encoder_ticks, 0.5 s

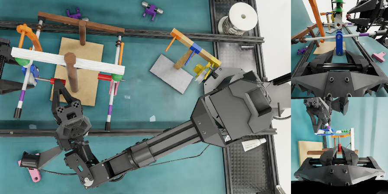R joints 26 39 -10 -85 91 34, -24 59 179, 92 39 -5, 7 -3 100, 12. L joints 22 11 74 30 -72 -2, 29 139 80, -12 -97 -21, -99 12 1, 42. Camera -171 -3 758, 22 -22 -95, -3 -97 22
2339,2495,1934,1078,3081,2432,12,2300,2175,2893,2390,1224,2022,42

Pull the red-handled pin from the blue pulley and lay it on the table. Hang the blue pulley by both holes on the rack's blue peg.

2372,2338,1985,1213,3033,2415,0,2333,2322,2900,2407,1092,2102,33
